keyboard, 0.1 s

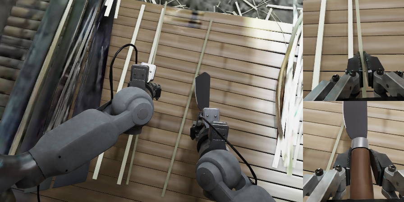R 150 1146 502, 4 71 71, 100 0 -5, 27. L -9 1157 618, 11 79 60, 98 0 -18, 5. Camera 1223, 0 90 44, 100 0 0

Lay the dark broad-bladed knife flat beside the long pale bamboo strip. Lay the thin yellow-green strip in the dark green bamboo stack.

R> a10 r1 w6 e1 x27 L> a12 r2 w5 x5
